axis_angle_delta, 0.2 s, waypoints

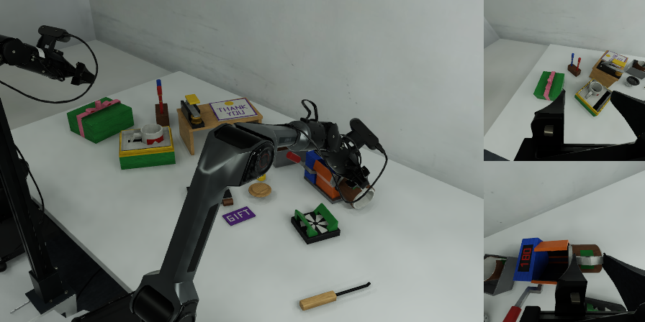R 575 -286 98, 67 -7 -74, -31 -93 -19, 48. L 250 360 261, 79 21 -57, 24 -97 -1, 82. Camera -274 -748 738, 60 59 -54, 70 -71 -1

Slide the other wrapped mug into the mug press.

right position: 0.4 0.8 0.2; rotation: -0.96 0.18 -0.20 2.4; gripper: 0.4
left position: 0.0 0.0 0.0; rotation: -0.10 0.92 0.37 0.2; gripper: 8.2
